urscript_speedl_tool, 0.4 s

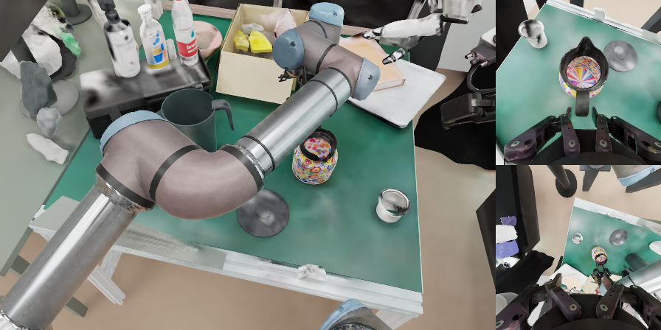R 355 424 389, -1 88 48, -100 1 -3, 87. L 178 769 679, -1 98 -21, -99 -4 -16, 46. Camera 858, 1 82 58, 100 -1 0

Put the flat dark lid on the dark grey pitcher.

speedl(in_tool([0.000, 0.000, 0.000, 0.00, 0.00, 0.00]), a=5) # right
rq_move(1) # right
speedl(in_tool([0.018, 0.003, -0.125, 0.00, 0.00, 0.00]), a=5) # left
rq_move(5) # left
